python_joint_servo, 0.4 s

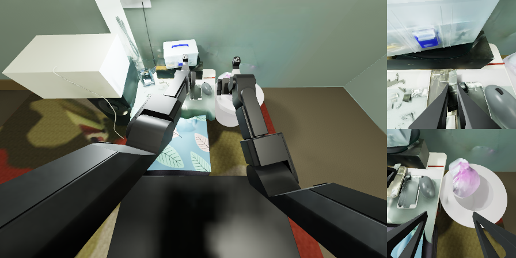R joints -26 0 13 -85 0 -13 69, 676 -139 103, 67 0 -74, 0 -100 1, 87. L joints 48 9 -13 34 6 11 -32, 815 65 48, 77 -5 -64, -6 -100 2, 16. Torso joints 320. Base. Camera 218 26 514, 50 1 -87, 0 -100 -1
right.servo_j([-0.460, -0.006, 0.230, -1.488, -0.008, -0.228, 1.209])
right.gripper.move(0.087)
left.servo_j([0.841, 0.158, -0.219, 0.585, 0.103, 0.193, -0.554])
left.gripper.move(0.016)
torso.move(0.320)
base.move(0.000, 0.000, 0.000)

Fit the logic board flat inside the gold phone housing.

left.servo_j([0.855, 0.158, -0.220, 0.524, 0.103, 0.194, -0.511])
left.gripper.move(0.000)
